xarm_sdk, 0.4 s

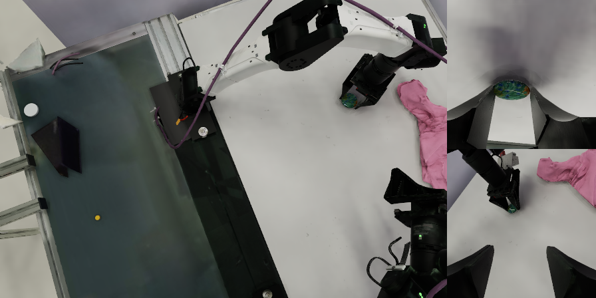R 345 -84 193, 61 74 -27, 57 -66 -49, 65. L 415 158 16, -2 0 -100, 51 -86 -1, 43. Camera -28 -3 814, 8 19 -98, 93 -37 0
right.set_servo_cartesian([345.3, -84.0, 193.2, -119.1, -55.6, -15.0])
right.set_gripper_position(625)
left.set_servo_cartesian([415.3, 157.9, 16.3, -179.7, 1.0, 30.8])
left.set_gripper_position(414)

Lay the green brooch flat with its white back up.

right.set_servo_cartesian([338.9, -71.0, 193.8, -115.3, -57.8, -12.5])
right.set_gripper_position(619)
left.set_servo_cartesian([407.4, 133.9, 76.6, -195.9, 2.8, 37.0])
left.set_gripper_position(317)
